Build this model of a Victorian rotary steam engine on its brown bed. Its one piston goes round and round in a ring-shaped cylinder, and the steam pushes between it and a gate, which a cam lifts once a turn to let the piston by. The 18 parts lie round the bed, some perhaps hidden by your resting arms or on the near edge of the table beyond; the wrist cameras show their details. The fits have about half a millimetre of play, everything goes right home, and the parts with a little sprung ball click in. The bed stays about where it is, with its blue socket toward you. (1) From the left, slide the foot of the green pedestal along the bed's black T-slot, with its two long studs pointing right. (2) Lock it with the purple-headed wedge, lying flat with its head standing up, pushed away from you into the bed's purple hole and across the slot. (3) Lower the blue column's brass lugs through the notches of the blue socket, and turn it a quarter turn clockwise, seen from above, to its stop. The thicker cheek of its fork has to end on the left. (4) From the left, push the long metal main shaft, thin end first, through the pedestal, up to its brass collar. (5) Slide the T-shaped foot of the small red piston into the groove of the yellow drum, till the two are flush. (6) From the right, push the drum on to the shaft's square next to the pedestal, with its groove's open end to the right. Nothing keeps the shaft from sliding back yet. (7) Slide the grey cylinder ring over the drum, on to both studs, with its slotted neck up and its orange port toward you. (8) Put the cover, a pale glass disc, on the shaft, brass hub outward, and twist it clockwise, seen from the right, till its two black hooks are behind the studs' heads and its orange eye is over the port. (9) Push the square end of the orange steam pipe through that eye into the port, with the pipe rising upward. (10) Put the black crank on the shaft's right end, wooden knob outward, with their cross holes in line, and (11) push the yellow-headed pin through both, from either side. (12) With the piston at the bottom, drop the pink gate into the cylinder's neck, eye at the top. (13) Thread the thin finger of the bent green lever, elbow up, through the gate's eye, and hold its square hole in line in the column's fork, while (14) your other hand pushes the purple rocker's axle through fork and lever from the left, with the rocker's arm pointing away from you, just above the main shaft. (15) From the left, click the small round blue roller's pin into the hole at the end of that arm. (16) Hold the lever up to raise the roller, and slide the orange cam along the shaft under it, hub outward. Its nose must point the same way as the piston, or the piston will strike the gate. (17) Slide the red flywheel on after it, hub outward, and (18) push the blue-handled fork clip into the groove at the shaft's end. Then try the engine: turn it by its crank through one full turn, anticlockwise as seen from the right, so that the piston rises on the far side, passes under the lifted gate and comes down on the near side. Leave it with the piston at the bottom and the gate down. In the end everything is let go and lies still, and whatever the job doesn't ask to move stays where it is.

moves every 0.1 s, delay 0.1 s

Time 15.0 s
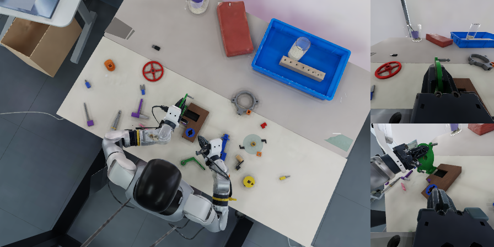C580 R510855302453536581585542531000e528837221 L498843338544519588589501455006e431829293

R482509504498494504500 L498501498
R487506502499496502500
R490505502500497502500
R492505503501497501500
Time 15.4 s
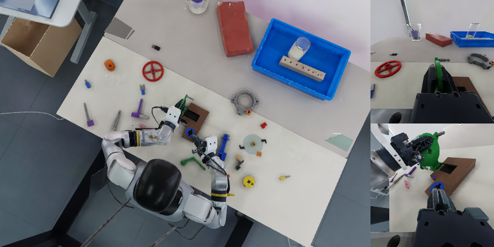C580 R506858303448536577582546534000e527838223 L498844337544519588589501455006e431829292

R494506503501497501500
R495506502
R495506502
R496506502
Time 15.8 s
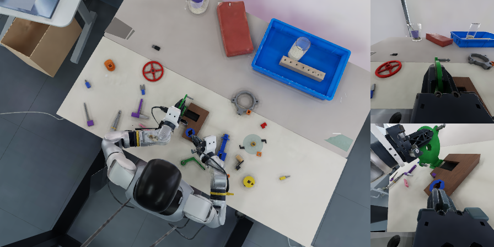C580 R505860303446535577581546535000e527838224 L497844338544519588589501455006e431829292

R496509501
R497511499
R497511498497499499500
R497510497496499499500
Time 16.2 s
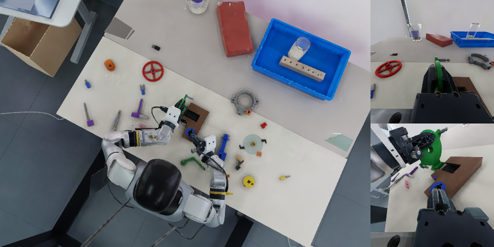C580 R505860304445531578580546538000e527838224 L497844338544519588589501455006e431829292

R497510497496499499500
R498510497496499499500
R498510497496500499500
R498510497496500499500
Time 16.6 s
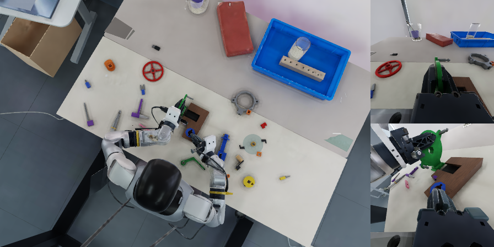C580 R505860304445531578580545539000e527838224 L497844338544519588589501455006e431829292

R498510497495500499500
R498510497495500499500
R498510497495500499500
R498510497495500499500 L503500499500502500495
R498509497496500499500 L505500497499503500495
R498510496496500499500 L505500498
R498509496496500499500 L503500499
R498510496495500499500 L502500500
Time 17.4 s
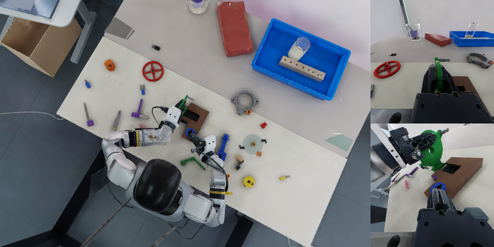C580 R505860304445531578580545539000e526839225 L498844337546520587588501453006e431829292

R498510496495499499500 L502500500
R498510496495499499500
R498510496495499499500
R498510496496500499500
R498510496496500499500
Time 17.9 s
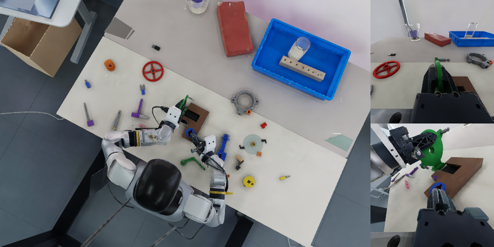C580 R505860304445531578580545539000e526838225 L498844337546520586588500453006e431829292

R498510496496500499500
R498510496495499499500
R498510496495500499500
R498510496495500499500
R498510496495500499500 L500500499
R498510496495500499500
R498509496495500499500 L501500498
R498509496496499499500 L503500497
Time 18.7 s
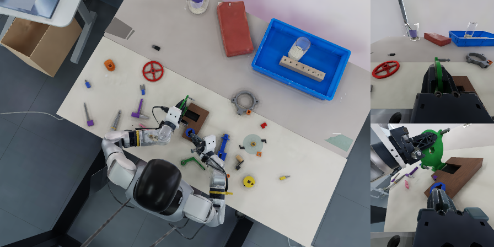C580 R505860304445531578580545539000e526839225 L499844337547520586588500452006e431829292

R498510496496499499500 L504499497
R498510496496499500500 L504499498
R498510496495500499500 L504499498
R498510496495500499500 L502500499
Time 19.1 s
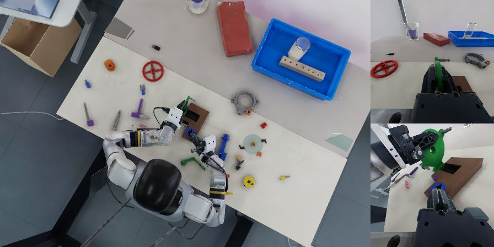C580 R505860304445530578580545539000e526839225 L500844336547520586588499452006e432829292

R498510496495500499500
R498510496495499499500
R498510496495500499500
R498510496495500499500
R498510496496500499500
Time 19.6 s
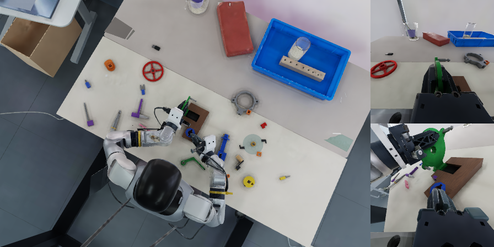C580 R505860304445531578580545539000e527838225 L501844336547520586588500452006e433829292

R498509496496500499500
R498510496496500499500
R498510496495499499500
R498510496495499499500
R498510496495499500500 L502500498
R498509496496500500500 L505500496500501499495
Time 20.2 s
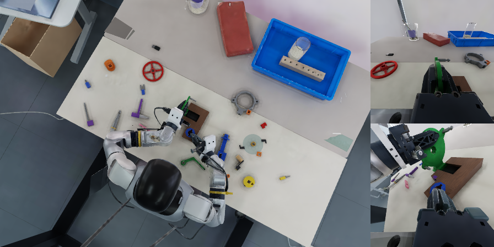C580 R505860304445531578580545539000e527838225 L500844336546520586588500453006e433830292

R498510496496500499500 L507500495
R498510496495500499500 L508500496
R498510496495500499500 L508500496
R498510496495500499500 L505500497
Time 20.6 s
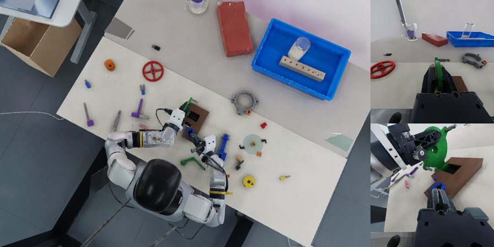C580 R505860304445531578580545539000e526838225 L503844334547519586588499452006e434830292

R498510496495500499500 L505500497
R498510496496500499500 L506500497
R498509496496500499500 L505500497
R498509496496499499500 L505500497
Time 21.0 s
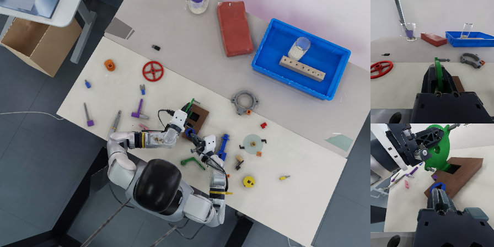C580 R505860304445531578580545539000e527838225 L505844333547519586588499452006e436831292

R498510496495499500500 L505500497
R498510496495499500500 L505500497
R498510496495500499500 L506500497
R498510496495500499500 L506500496
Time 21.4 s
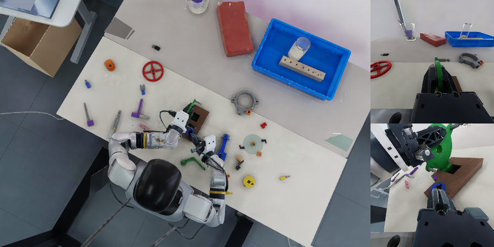C580 R505860304445531578580545539000e527839225 L506844333547519586588500452006e438831292

R498510496495500499500 L505500497
R498510496496500499500 L506500496
R498509496496500499500 L508500496
R498509496496500499500 L506500497
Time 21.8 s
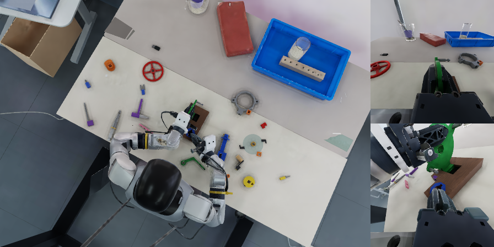C580 R505860304445531578580545539000e527839225 L508844332547519586588500452006e439832292

R498510496495500500500 L506500497
R498510496495500499500 L507500496
R498510496495500499500 L506500496
R498510496495500499500 L500500500500500500494
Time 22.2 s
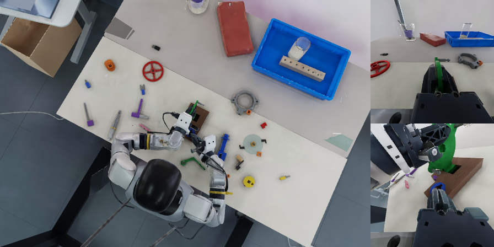C580 R505860305445531578580545539000e526839225 L509844331546519587589500453006e441832292

R498510496496499500500 L500500500
R498510496496499500500
R498509496496499500500
R498510496495500499500
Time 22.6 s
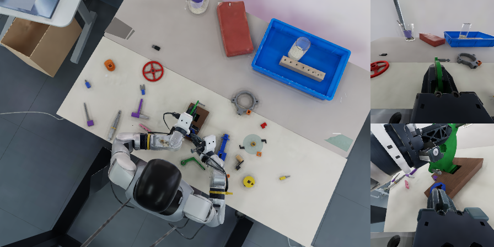C580 R505860305445530578580545539000e526839225 L509844331546519587588500453006e441832292

R498510496495500499500
R498510496495500499500 L503499498
R498509496495500499500 L505499497500501499495
R498510496495500499500 L507498496
R498510496495500499500 L508498495
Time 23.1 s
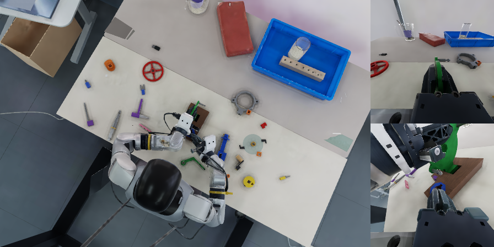C580 R505860305445531578580545539000e527839225 L510844331546519587588500453006e442833292

R498510496495499499500 L509498495
R498510496495499499500 L508498495
R498510496495500499500 L508498496
R498510496496500500500 L506498496500502499495
